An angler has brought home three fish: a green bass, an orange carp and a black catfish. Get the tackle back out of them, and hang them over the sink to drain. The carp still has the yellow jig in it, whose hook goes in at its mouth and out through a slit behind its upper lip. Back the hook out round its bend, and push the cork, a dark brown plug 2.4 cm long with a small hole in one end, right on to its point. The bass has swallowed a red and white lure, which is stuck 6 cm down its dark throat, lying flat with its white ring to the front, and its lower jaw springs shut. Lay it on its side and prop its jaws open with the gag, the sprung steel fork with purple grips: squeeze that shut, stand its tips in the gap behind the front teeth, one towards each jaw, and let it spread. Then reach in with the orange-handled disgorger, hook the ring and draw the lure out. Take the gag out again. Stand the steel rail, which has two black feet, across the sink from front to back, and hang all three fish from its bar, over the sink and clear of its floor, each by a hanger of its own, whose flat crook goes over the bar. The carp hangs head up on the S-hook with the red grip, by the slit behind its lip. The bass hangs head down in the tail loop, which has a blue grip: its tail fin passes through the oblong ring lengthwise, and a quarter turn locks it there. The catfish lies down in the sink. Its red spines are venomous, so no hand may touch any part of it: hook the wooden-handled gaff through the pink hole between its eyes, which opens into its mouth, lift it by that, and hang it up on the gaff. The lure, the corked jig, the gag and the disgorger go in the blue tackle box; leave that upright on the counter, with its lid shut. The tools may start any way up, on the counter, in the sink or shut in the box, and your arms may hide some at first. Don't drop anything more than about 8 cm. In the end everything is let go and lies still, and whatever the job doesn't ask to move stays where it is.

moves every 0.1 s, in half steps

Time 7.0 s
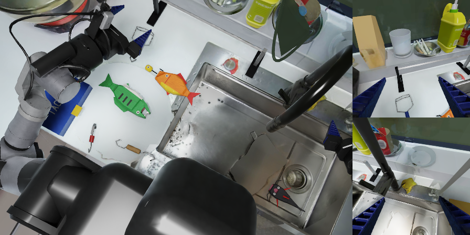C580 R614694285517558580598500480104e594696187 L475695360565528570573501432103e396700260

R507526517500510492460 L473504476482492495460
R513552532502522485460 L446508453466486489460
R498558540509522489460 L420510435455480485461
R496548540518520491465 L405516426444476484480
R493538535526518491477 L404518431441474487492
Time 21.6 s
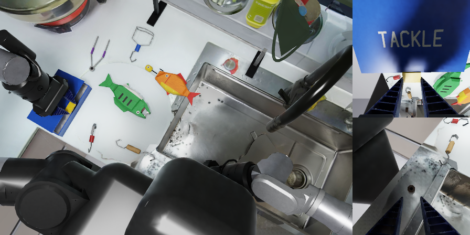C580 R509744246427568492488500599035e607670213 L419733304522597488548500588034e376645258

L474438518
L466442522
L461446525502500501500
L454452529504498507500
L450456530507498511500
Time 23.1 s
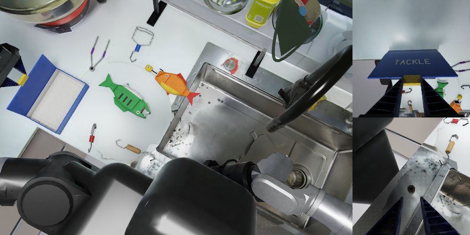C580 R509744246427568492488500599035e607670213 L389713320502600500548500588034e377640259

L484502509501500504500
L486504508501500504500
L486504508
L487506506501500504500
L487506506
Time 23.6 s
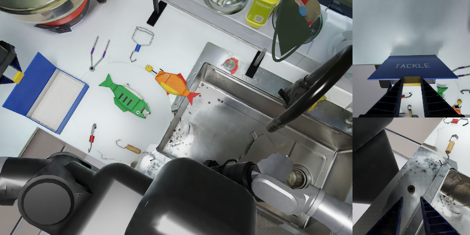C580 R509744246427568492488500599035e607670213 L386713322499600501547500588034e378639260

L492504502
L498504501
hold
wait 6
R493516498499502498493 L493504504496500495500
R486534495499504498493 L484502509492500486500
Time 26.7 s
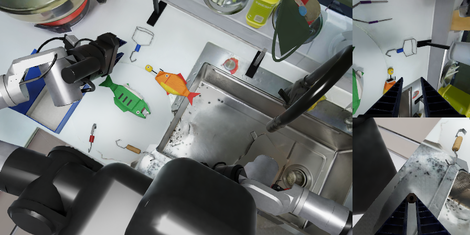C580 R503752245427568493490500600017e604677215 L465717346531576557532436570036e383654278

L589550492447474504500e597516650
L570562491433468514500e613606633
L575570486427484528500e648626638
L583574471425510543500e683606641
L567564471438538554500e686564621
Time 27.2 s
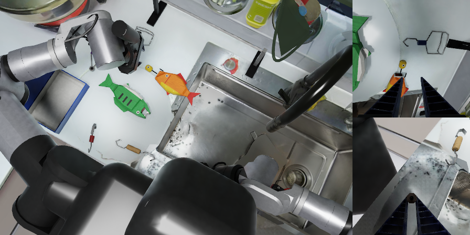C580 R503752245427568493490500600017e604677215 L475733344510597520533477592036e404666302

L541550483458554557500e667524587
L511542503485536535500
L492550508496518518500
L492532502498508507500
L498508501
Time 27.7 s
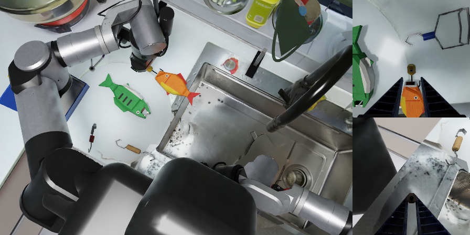C580 R503752245427568493490500600017e604677215 L478743343490599507557500582036e425671312

hold
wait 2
L498516501
L496528501
L496532499
L496526499
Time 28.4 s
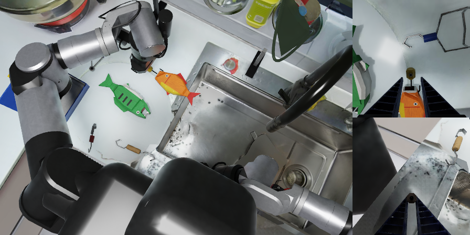C580 R503752245427568493490500600017e604677215 L478747344490599507557499582036e425672312

L496522499e501494502
L498516499e501490504
L497510503
L498512501
L498514501
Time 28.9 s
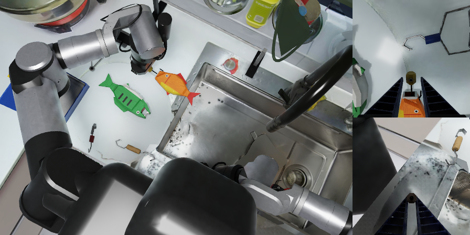C580 R503752245427568493490500600017e604677215 L477751344490599507557499582036e424672312

L498512499
L498508499
L498508499
L498508499498500501464
L500504500499500502464
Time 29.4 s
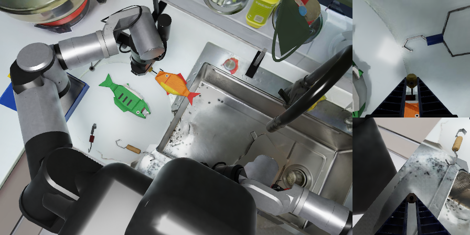C580 R503752245427568493490500600017e604677215 L477752344490599507557500582020e425673312

L500502500501500502479
L500502500500500500481
L499502498500500500481
L498502499500500500481
hold
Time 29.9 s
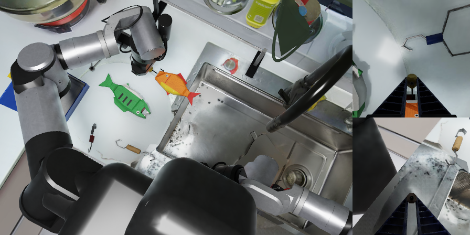C580 R503752245427568493490500600017e604676215 L477752344490599507557500582019e425673312

hold
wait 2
R506474515505506503490 L504498507499522498490
R510446528510514506490 L511494516501542496490
R521444561528526511490 L514494519501548496490
R532456587544532515490 L515496517501550498490
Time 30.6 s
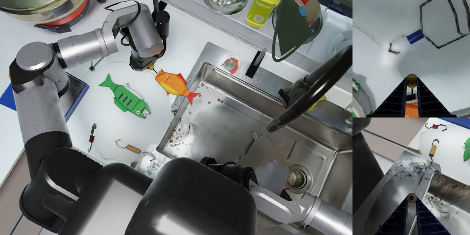C580 R507744255423563513505485599017e607672207 L479752346495599509579498561019e425672312

R536464579552524507490 L517498516502548499490
R533462570558516499490 L518498514500548500490
R527458555559506496490 L522498513500548500490
R527462546558500492490 L522498511500550500490
R524464543558498492490 L523496508500550500490
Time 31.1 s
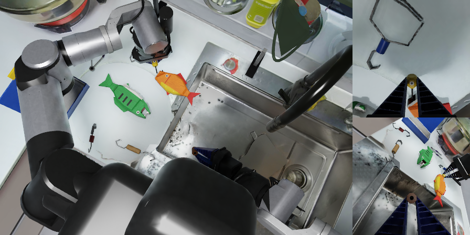C580 R514735271427548548511439579017e608672193 L482752349499599510597499523019e428671313

R525466539560498492490 L523496508502548499490
R528470536559504490490 L524498506501550498490e513508501
R526470534558506492490 L522498504499550498490e515510500
R519476526545508498490 L521498501500548500490
R517486518532510497490 L522498498500548500490
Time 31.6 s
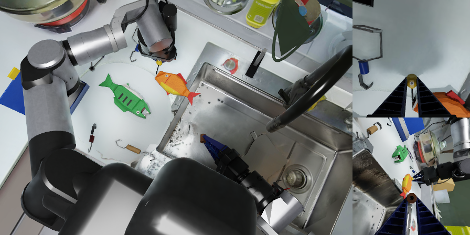C580 R520726280430522568507407537017e603680180 L487752350504599510597498476019e431672313

R509492510516506500490 L524498498500550500490
R503498503 L522498496500548500490
L521496494500548500490
L521496492499550498490
L520498490499550498490
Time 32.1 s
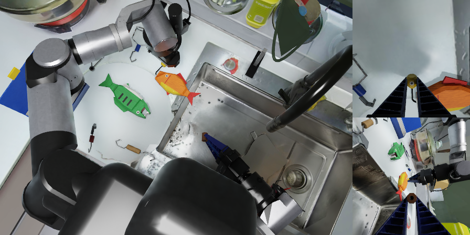C580 R521726281432518571507405530017e601683178 L493752349508599506575498434019e434672314

L516498489500550500490
L515498488502550499490
L513496486502548499490
L508496483500550500490
L505496486500550500490e499506498
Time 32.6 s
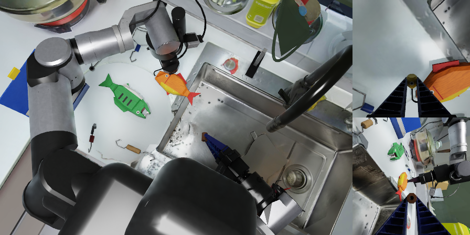C580 R521725281432517571507405530017e600683178 L495752345510599502532498405019e434671314

L494498491500544500490e491506496
L484500494499536498490
L487498499499518498490
hold
L504498501
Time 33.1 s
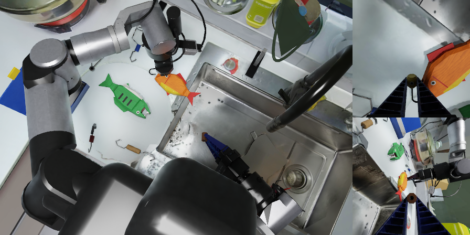C580 R521725281432517571507405530017e600684178 L493752344511599499512498401019e432671314

L504498501
L504498501
L504498499
L504498499
L504498499
L504498501
L504498501
hold
L502498501
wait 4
R495500505 L503464489498494501490
R492502510 L504430478496486501490
R491502513 L511426449491464498490
R491504511 L512440416483442498490
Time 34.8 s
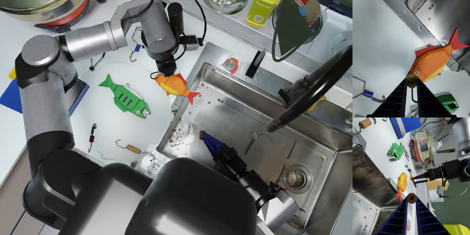C580 R520726283432517571508405530017e600685179 L494741338512599497529493404019e430668314

R491502513 L515456405479440498490
R493502512 L517464410479440498490
R493502512 L519478416479438498490
R493504512 L525486423477440498490
R493502512 L530496428475440501490
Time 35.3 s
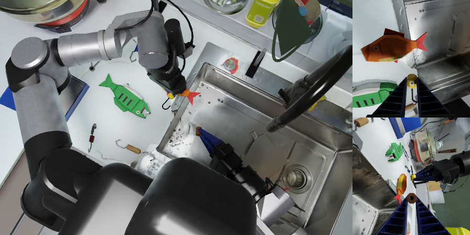C580 R517726286432517571508405530017e598689181 L500733313520597484580474446019e425668313

R494502510 L534502433475438501490
R494502508 L532500427474438505490
R494504508 L531494425475440507490
R494502510 L525490439483454507490
R494502510 L516492452488468508490
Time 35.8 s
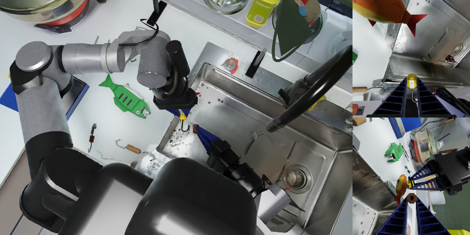C580 R515727288432517571508405530017e597691183 L507732298526594477596473497019e425671312

R494502510 L508496475495484504490e506514498
R494502510 L502498493e501512498
R497502505
hold
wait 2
R500502508
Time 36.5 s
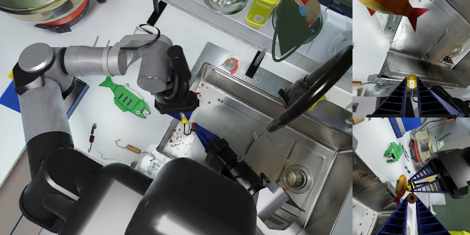C580 R514727290432517572507405530017e596693184 L508731295526594477597474505019e426673312

R501504512
R500504508
R497502503
R490498501
R492500500
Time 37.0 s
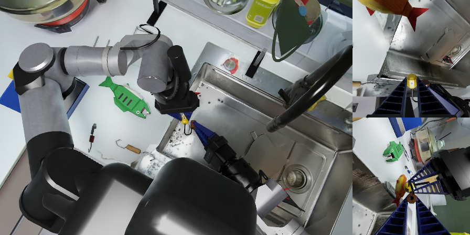C580 R513728291432517571507405530017e595694185 L509731295526594477596474505019e426673312

R494498502
R492498502
R494498502
hold
hold
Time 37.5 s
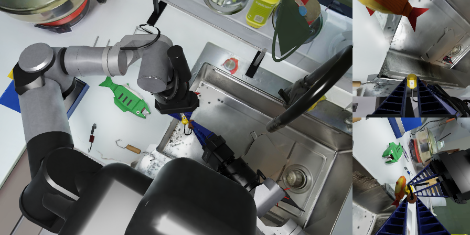C580 R512727291432517571507405530017e594695185 L509731295526594477597474505019e426673312

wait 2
R499498498
R499496498
R501498496
R500498494
R500498494
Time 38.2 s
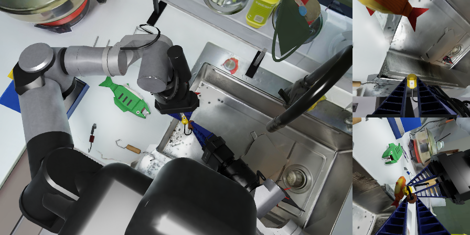C580 R511727291432517571508405530017e594695184 L509731295526594477597474505019e426673312

R501498496
R502498493
R502496491
R499496490
R499496490
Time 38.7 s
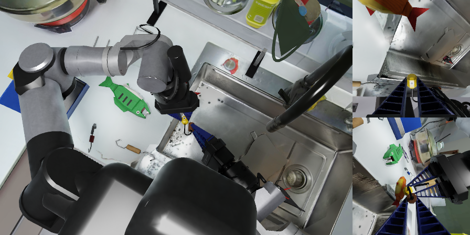C580 R512726289432517572507405530017e594695183 L508731295526594477597474505019e426673312

R500496492
R500496492
R500496494
R499498496
L499502504
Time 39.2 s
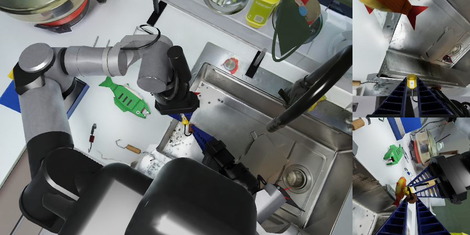C580 R512726288432518572507405530017e594694182 L509731294526593476596474504019e427673312

L499502504
L499502504
L499502504
L499502504
L499502504
R500500500 L499502504
R499500502 L499502504
R501500502500500500516 L499502502
R500500500500500500516
R498500501500500500512
hold
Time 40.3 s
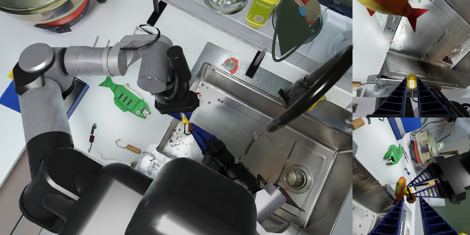C580 R512726288432518572507405530031e594694182 L509731295526594477596474505019e426673312

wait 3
R516496483
R530492467
R539492460 L467488507501504487490
R537492461 L434474516500506477490
R521496478 L407466523503506472490
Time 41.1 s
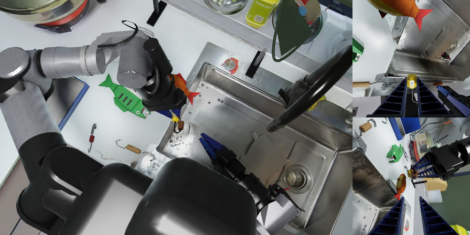C580 R519724281432517572507405529031e599685176 L502729296533591476594466502019e415670308

R506500492 L395462525504506468490
L387466527505504474490
L384470532507504479490
L389480528510504491490
L419490522508502498490e458500439
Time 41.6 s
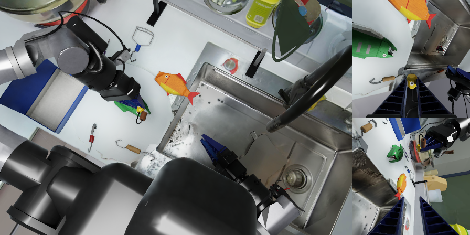C580 R519724280432518572507405530031e599684176 L474720302551583477584447494019e387646286

L399486525511504501490e453550426
L384496532518508514490
L380508533522508527490
L383520526522512535490
L383530519523514539490
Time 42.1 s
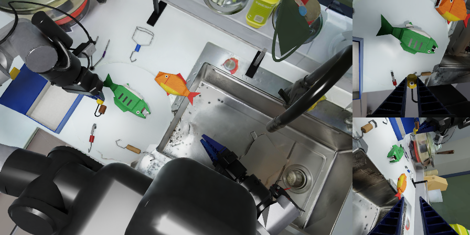C580 R519724280432518572507405530031e599684176 L443723309529595488593469478019e380652272

L385536513523516539490
L386538508522518535490
L388538506521518530490
L387540504520516528490
L387540502519516526490
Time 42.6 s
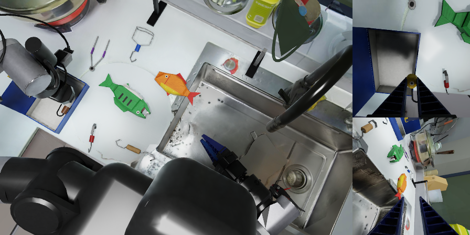C580 R519724280432518572507405530031e599684176 L412733311498600506592504460019e376655259

L387540502518518522490
L411530501515514517490
L434522499509508512490
L469512500505504505490
L491504498
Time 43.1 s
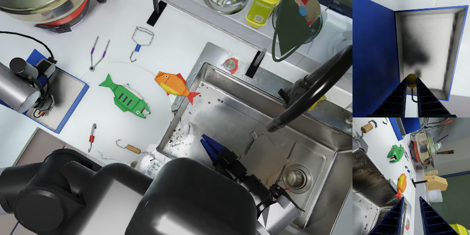C580 R519724280432518572507405530031e599684176 L395739312488598517586519453019e375657247

hold
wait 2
L497512503497502505490
L495526504494502510490
L499532502495500505490
L502530501
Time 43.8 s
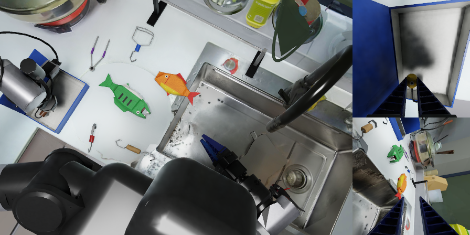C580 R519724280432518572507405530031e599684176 L394744312484598515585521452019e375657250

L500524500
L501518502
L501514502
L501512502
L501512502
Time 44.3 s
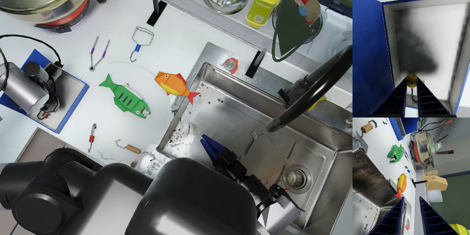C580 R519724280432518572507405530031e599684176 L394749312484598514585521452019e375659251

L501514502
L501508502
L501506502
L501506502
L501504502500500500514
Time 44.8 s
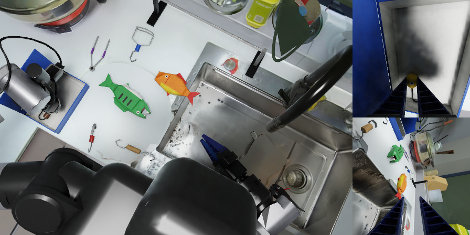C580 R519724280432518572507405530031e599684176 L394751312484598514585521452020e376659252

L501502502500500500511
L501500504500500500508
hold
hold
hold
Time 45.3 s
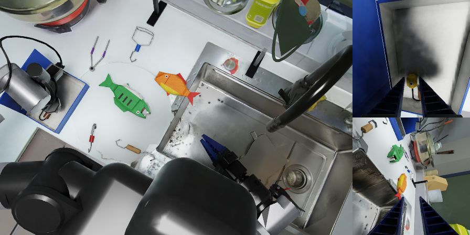C580 R519724280432518572507405530031e600683176 L394751312484598514585521452030e376659252

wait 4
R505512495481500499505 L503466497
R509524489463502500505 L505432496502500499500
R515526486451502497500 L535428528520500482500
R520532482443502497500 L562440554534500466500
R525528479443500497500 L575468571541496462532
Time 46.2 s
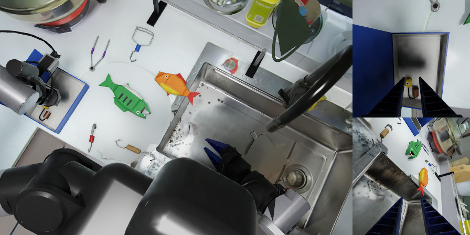C580 R523732275434546559508426567036e605674181 L404737319500595530589514456036e376662243

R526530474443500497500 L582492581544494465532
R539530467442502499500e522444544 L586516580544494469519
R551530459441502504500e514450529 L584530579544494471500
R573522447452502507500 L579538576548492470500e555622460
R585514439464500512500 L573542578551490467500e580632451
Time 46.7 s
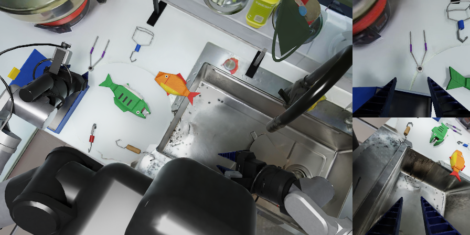C580 R535738262430565530511469594036e610660187 L424742342520570569594506466061e384684235

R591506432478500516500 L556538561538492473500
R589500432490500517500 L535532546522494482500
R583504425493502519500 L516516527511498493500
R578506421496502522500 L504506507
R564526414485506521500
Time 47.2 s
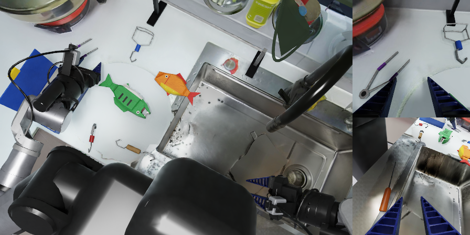C580 R555739242419553523515480597036e608653176 L430747350525556579595500470061e394698232

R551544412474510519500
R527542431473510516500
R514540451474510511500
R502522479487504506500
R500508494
